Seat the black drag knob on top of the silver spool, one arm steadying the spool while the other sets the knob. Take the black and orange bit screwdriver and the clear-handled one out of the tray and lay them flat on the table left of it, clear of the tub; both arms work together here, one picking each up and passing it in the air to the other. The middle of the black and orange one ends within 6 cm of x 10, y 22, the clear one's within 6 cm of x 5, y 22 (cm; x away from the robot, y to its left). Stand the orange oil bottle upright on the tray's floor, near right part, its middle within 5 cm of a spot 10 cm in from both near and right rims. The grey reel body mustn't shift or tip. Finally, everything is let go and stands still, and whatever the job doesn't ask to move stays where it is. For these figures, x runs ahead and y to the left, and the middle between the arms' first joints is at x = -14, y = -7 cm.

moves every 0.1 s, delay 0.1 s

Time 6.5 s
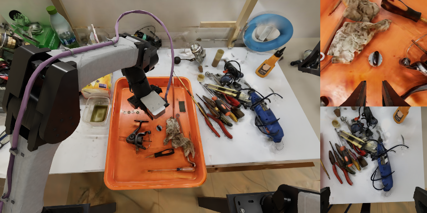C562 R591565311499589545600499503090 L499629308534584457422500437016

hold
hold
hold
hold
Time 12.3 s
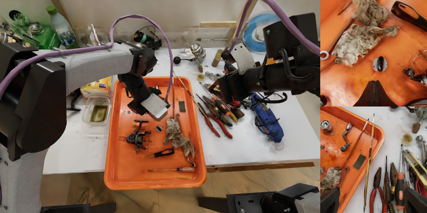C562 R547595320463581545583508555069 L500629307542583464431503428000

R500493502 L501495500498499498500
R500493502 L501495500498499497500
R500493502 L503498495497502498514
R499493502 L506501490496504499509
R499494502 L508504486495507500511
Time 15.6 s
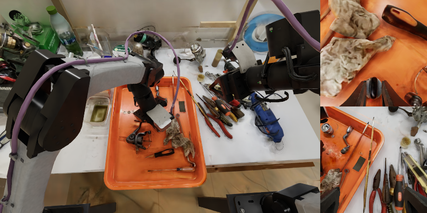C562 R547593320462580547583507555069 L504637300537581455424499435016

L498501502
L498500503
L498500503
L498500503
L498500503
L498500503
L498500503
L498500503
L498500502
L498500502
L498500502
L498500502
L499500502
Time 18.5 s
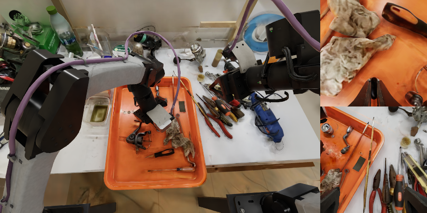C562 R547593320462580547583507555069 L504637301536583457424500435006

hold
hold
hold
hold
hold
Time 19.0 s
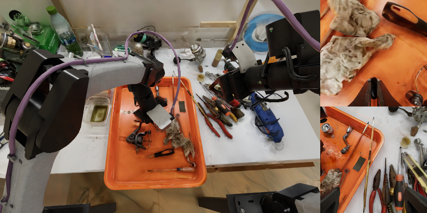C562 R547593320462580547583507555069 L504637301536583458424500435006

L501499498
L501499498
L501500498
L501500498
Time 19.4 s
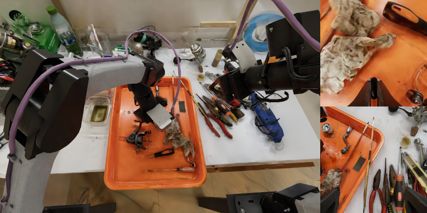C562 R547593320462580547583507555069 L504637301536583458424500435006

L501501498
L501501498
hold
hold
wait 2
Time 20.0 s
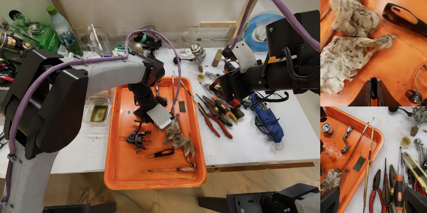C562 R547593320462580547583507555069 L504636301536583457424500435006

hold
hold
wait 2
R500500500500500500495 L498490502500497498500
R500500500500500500495 L497479503499494497500
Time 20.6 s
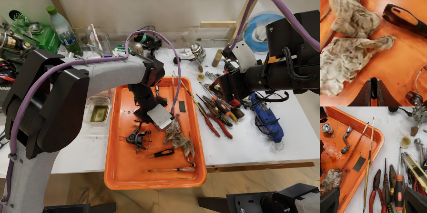C562 R547593320462580547583507555067 L504637301537582457424500435006

R491505503501497501494 L496470505499491495500
R481510505502493502494 L494461507499489494500
R469517508504489503494 L490458512499487493500
R461527509503486503495 L489458515499487493500
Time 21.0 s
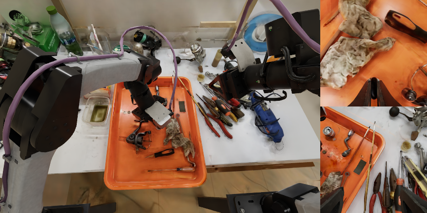C562 R544593322460578549582506557059 L503632302542580457429500430006

R464529508502486503500 L489466513499489494500
R463527510503485503500 L484474518498488494500
R461524511505485504500 L480477525498487492500
R462523509505485504500 L478478528499487492500
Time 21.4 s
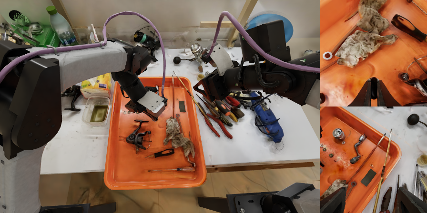C562 R533600325453576545574507567055 L499626307551576460438501422006

R460525508505484505500 L476480532500487492500
R460525508505484505500 L477482534500487491500
R462524507505484504500 L481486530500489492500
R461525507505484504500 L479490531499488492500
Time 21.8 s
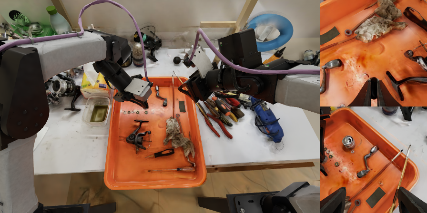C562 R522606328444572541564506577055 L490622317562572468451504413006

R459523508506483505500 L477496531497488492500
R461520509506484505500 L478498528497489493500
R460519510507484506500 L478499532497488493500
R463518510507484506500 L480499531497488493500
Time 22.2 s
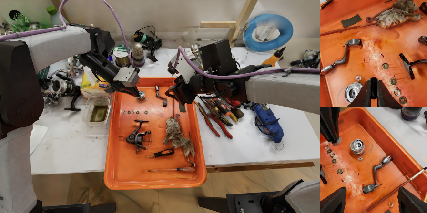C562 R511614330437569535553505585055 L482622327570567475463505407006

R468516508506486505500 L485499527497490493500
R473517505505487504500 L490503522497491494500
R477516503505488504500 L495505517497492495500
R479516502504489504500 L499505515498493495500
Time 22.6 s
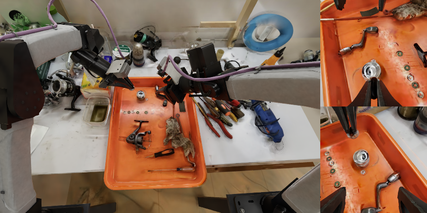C562 R503619333430564531543502590055 L477623335576562481473505404006

R482516500503490503500 L499504515500494496500
R485515499502492502500 L499501514502496497500
R487513498501492502500 L499499512502497498500
R488513498501493502500 L499498509502498498500
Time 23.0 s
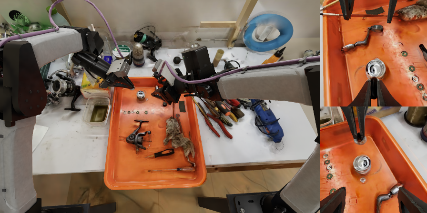C562 R499622334427562529537500593055 L477625337579559483477502403006

R489515498500493501500 L499499507502498499500
R490516497500493501500 L498500506
R489516496500493501500 L498500506
R491514495500494501500 L498500505
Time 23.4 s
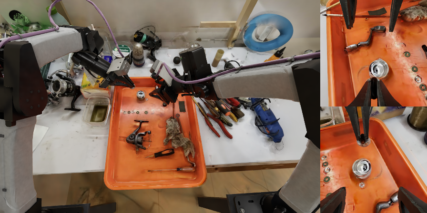C562 R497624335425560527533499594055 L477625338579559484478503403006

R493512495499495501500 L499500503
R495510495499496500500
R496510495499497500500
R496510495498497500500
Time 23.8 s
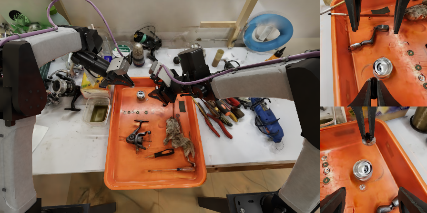C562 R496624335424560526532498595055 L477625340579559485479504402006

R496511495498497500500
R497510495498497500500
R498507496
R499502498
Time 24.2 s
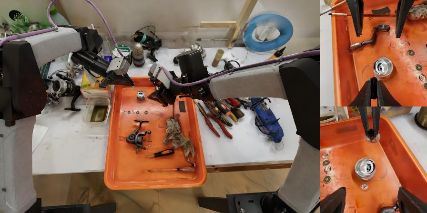C562 R495627334424560524529500596055 L477625340579559485479504402006

hold
hold
hold
hold
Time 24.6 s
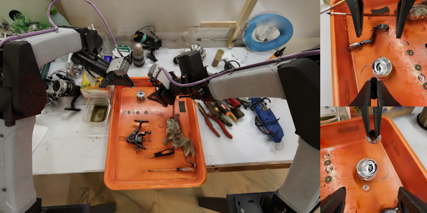C562 R495627334423559523529500596055 L477625339579559485479504402006

R494504500
R487509501
R481512501499501499500
R479514503
R484512505498504499500 L505499498500502500500
R488511508499505499500 L510499495500503500500
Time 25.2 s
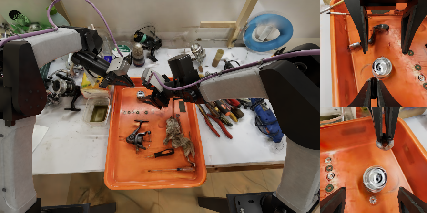C562 R489631333423560520525500597055 L477625339579559485479504402006

R493511509499505499500 L514500493500504500500
R495510508499505500500 L515501492500505500500
R497508507499504500500 L514501493500505500500
R497507506499504500500 L510502494499504500500
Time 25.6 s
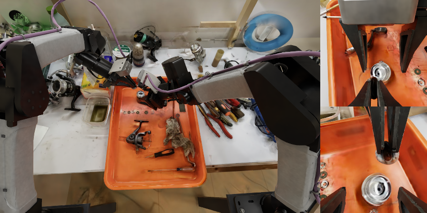C562 R485634333423560521526501596055 L480625338579559483476504403006

R497507507500504499500 L507503495
R496507506500503499500 L506505496
R498506505500503499500 L508507496499503500500
R500504505500503499500 L508509495498503500500
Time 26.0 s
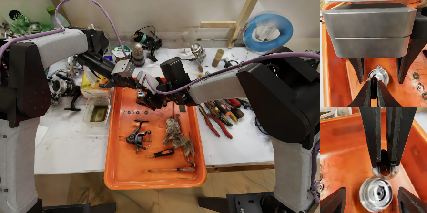C562 R484636334423560521526500596055 L481625337579559481475503403006

R501502505500504500500 L507509496498503500500
R501501505500504500500 L505509497
R502502504499504499500 L503507498
R502503503499503499500 L503504499
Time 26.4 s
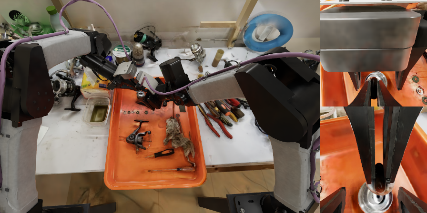C562 R484636335423560522527500596055 L483627336578559480474502404006

R502503502499503499500 L503503499
R502502501 L503503499
R501501501 L502503499
L501502499
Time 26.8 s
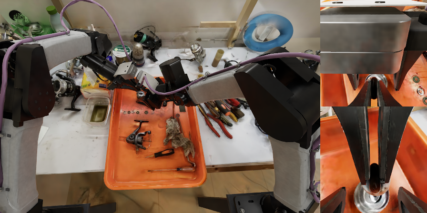C562 R484637335424560523529500596055 L483627336578559479473502404006

hold
hold
hold
hold
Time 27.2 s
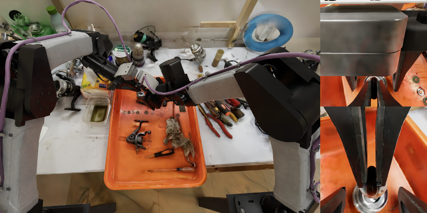C562 R484637335424561524530500595055 L483627335578558478472502404006

hold
R500500499500499500495 L501500499
R500500499500499500495 L503500498
R500500499500499500494 L503500498
R500500499500499500494 L502500498
R500500499500499500494
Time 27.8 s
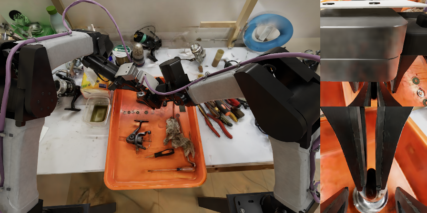C562 R484637335424561524530500595048 L484627335578558478471502404006

R500500499500500500494
R500500499500500500494
R500500499500500500494
R500500499500500500494
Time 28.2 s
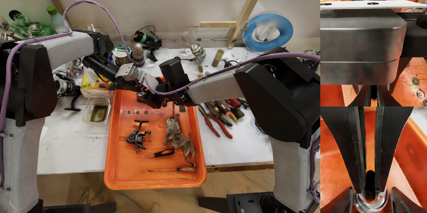C562 R484637335424561524530500595039 L484628335578558477471501404006

R500500499499500500494 L500498501
R500500500500500500494 L500497502
R500500500500500500494 L500496502
R500500499500500500495 L500496501
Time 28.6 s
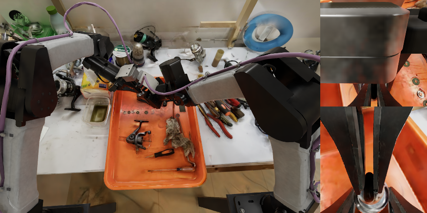C562 R484637335424561524530500595033 L484628335578558478472501404006

R500500500500500500495 L500496501
R500500500500500500507 L500496501
L500496501
L500496501
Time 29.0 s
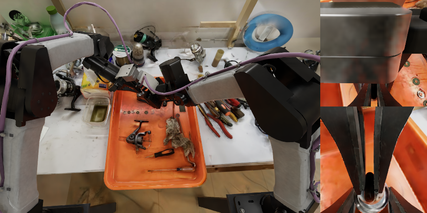C562 R484637335424561524530500595033 L484629335578558478472501404006

L500496501
L500497501
L500497501
L500497501
L500497501
L500498500
hold
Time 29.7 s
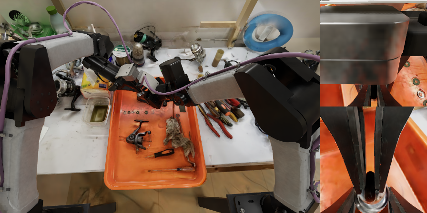C562 R484637335424561524530500595033 L484628335578558478472501404006

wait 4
L499503500
L499505500499500501500
L499507500
L499509500498500501500
L499510499
L499511499497500501500
L499512499497500501500
L498513499497500501500
L498514499496500501500
L498515498496500501500
L499515498496500501500
L499515498496500501500
L499515498496500501500
L498515498496500501500
L498515498496500501500
L499515498496500501500
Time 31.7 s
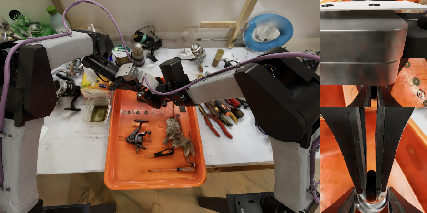C562 R484637335424561524530500595033 L484628335578558478472502404006

L499512497497500501500
L499507498
L498504499
L499504498
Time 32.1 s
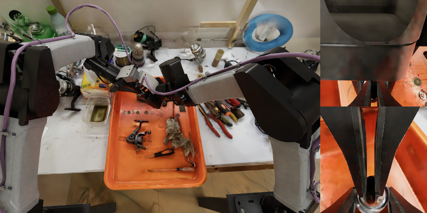C562 R484637335424561523530500595033 L484630335579557477472499404006

L499504499
L499504499
L498504499
L498504499
L499504499
L499504499
L499503499
L498503499
L498503499
L499503499
L500500500500500500500
hold
hold
hold
hold
L499499500
L498499500
L498499500
hold
L499500499
hold
L499501499
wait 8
L499499500
L499497500
L498497501
L497496501
L497497501
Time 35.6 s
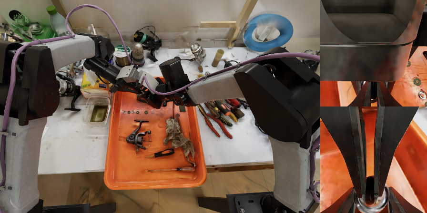C562 R484637335424561523530500595033 L484630335579557476471500404006

L497496501
L497497502
L497497502
L497497502
L497497502
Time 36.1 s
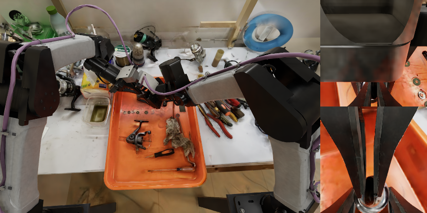C562 R484637335424560523530501596033 L484630334578557476471500404006

L498497502
L498497503
L499497504
L500497504
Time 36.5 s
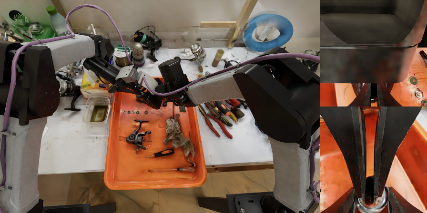C562 R483637335424560523529501596033 L484630334578558475471498404006

L500497504
L500497503
L500497503
L500497503
L500497502
L500497503
L500498502
L500498502
L501498502
L500498502
L500498502
L501498502
L501498501
L500498501
L500498501
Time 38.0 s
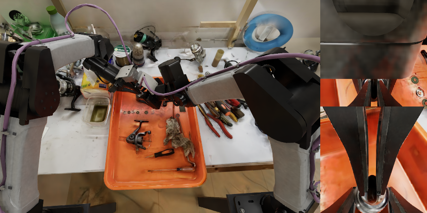C562 R483637335424560523529500596033 L484630334578558476471498404006

L501499500
L501501499
L501502499
L500502498
L500502498
L500502498
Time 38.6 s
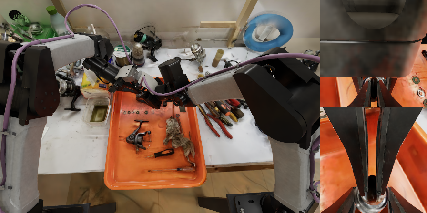C562 R483637335424561523529500596033 L484630335579557476472499404006

L500502498
L500502498
L500502498
L500502498
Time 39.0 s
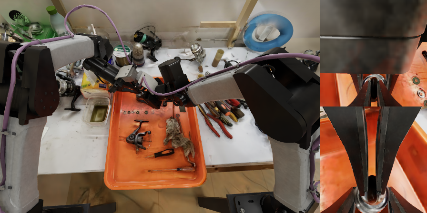C562 R483637335424561523529500596033 L484630335579556476472499404006

L500502498
L500502498
L500502498
L500501498
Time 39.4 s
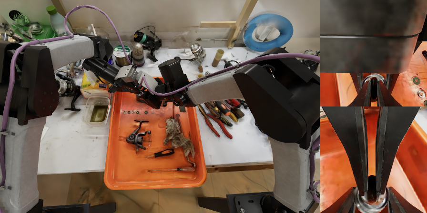C562 R483637335424561523529500596033 L484630335579556477472500404006

L501501498
hold
hold
hold
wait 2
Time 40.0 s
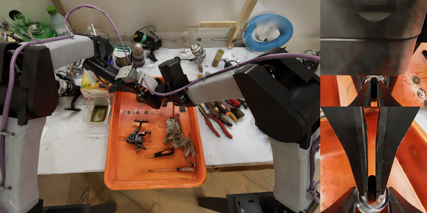C562 R483637335424561523529500596033 L484630335579557477472500404006

hold
L500500499
L500499499
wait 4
L500499499499500500524
L500499499499500500524
L501498499499500499515
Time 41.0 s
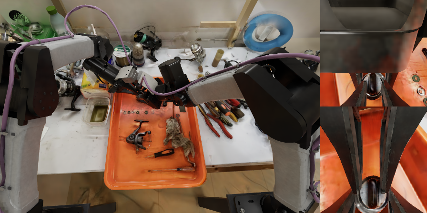C562 R483637335424560523529501596033 L483631334577559477471499404022

L504495500499499497500
L504494500498499496500
L504494500498499496500
L504494500499500496500
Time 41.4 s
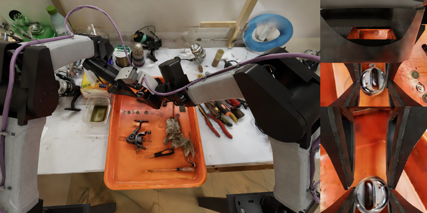C562 R483637335424560523529501596033 L482632334576560476471498404030

L504494500499500496500
L504495501500500497500
L503497502
L502499502
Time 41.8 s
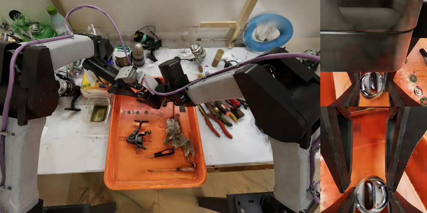C562 R483637335424560523529501596033 L483630334578558476472498404030

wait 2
L499502500
L499502500
L500502500
L500502500
L499502500
L499503499
L499503499
L500503499
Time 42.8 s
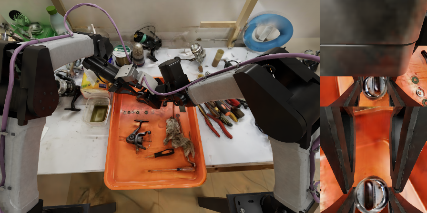C562 R483637335424560523529501596033 L483629335578558476472499404030

L500503499
L500502499
L499502499
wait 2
R500500500500500500490 L500496500502500500500
L500490501503500499500
R500500500500500500528 L500485503504500499500
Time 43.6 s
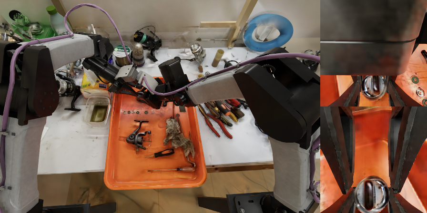C562 R484637335424560523529501596033 L483630334578558476472498404030

R500500500500500500528 L500479504506500499500
R500500499499499500518 L493470506503499501500
L485461507501497503500
R500494498 L476452505496495506500
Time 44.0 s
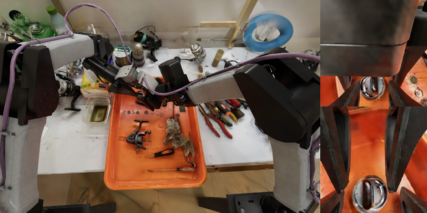C562 R484637335424561524530500595059 L483628335578558476472498404030

R500488498 L467450500492493510500
R500486499 L469455494491493510500
R500480500 L478464477489493511500
R500474501502499503500 L487470462488493512500
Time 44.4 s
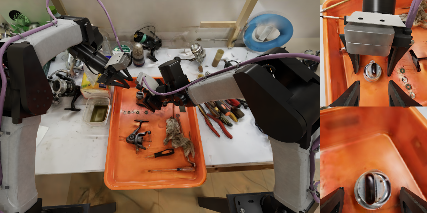C562 R485639334426563522530502595059 L476619336576560476478490403030

R500470501502499503500 L492474456488493512500
R503465500503498502500 L494477457490493512500
R508464499502497500500 L499482459492493512500
R512464497501497499500 L500487458493493512500
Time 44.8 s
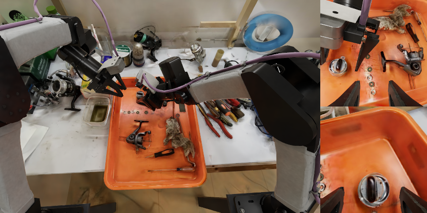C562 R485634334426563522530502595059 L473614322572563470486472405030

R509471497501497499500 L500489474497495509500
R514470492501496497500 L500489476498495509500
R519467486500494495500 L499490473497494509500
R525461482500493493500 L499491460494493510500
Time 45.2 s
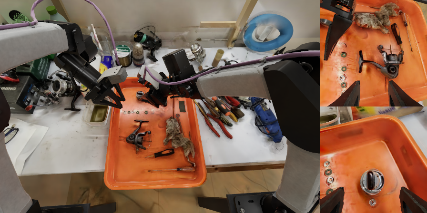C562 R489628333428566521528501596059 L473613310568566467492461408030

R520466486500494496500 L500489472497495508500
R518478476499494495500 L501489474498494508500
R517491465498493493500 L500491471497494509500
R520496455497493491500 L499492460494493511500
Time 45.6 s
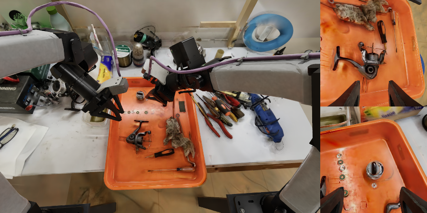C562 R495620329431570519525499597059 L474611299564567464499453412030

R516493466499494494500 L500491472497495508500
R513492466501494494500 L500491473497494508500
R513494464501494494500 L499494470495493509500
R517498456500494492500 L499495460493493510500
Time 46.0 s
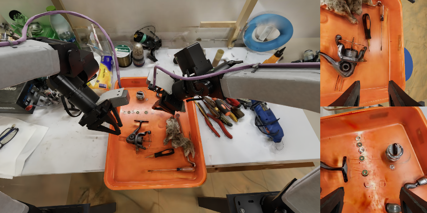C562 R501620317436576513519500598059 L474610286560569459508444417030

R517497454500494491500 L499493466495494509500
R517496455501494491500 L499493475497494508500
R518497456500494491500 L499495481498494507500
R520499455500494491500 L498497487499496505500
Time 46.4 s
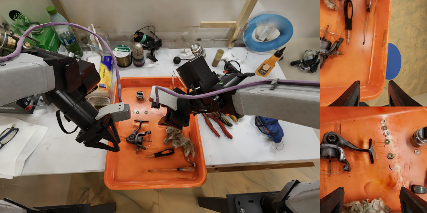C562 R505620305441581509514499599059 L475609276557569456515439422030

R521500455499495490500 L498498494501497504500
R521501454499495490500 L498497500503498502500
R521501455499495490500 L498498500504499502500
R522503455499495490500 L498497500504499502500
